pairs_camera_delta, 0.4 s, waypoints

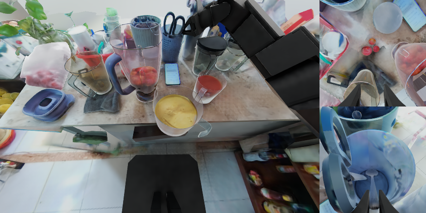R 107 -341 459, -65 -11 75, 58 -72 40, 11. L -141 -328 260, 12 38 92, 75 57 -33, 27. Base. Camera 381, 0 -50 -86

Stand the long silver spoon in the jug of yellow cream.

R: position x=+0 y=-4 z=-9 rotation rx=-0.2 ry=+0.2 rz=-0.1 grip=-11 | L: position x=+0 y=+0 z=+0 grip=+1 | base forward=+0 left=+0 turn_left=+0.0
